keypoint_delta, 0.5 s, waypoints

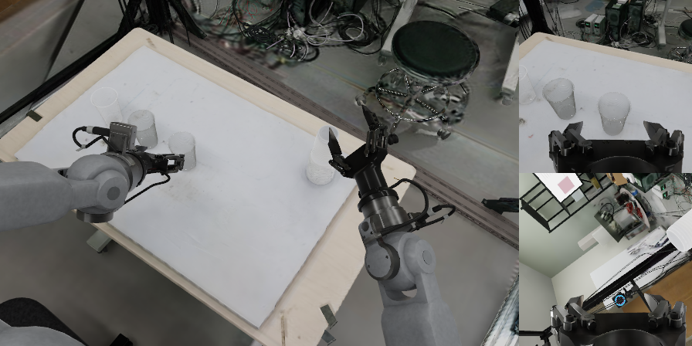R 168 681 546, -22 -6 97, -56 82 -8, 87. L -212 829 567, 17 70 69, 97 0 -24, 87. Camera 1004, 0 85 53, 100 0 0

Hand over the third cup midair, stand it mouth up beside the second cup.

R500500500502496500497504500 L499495491502494502503496504
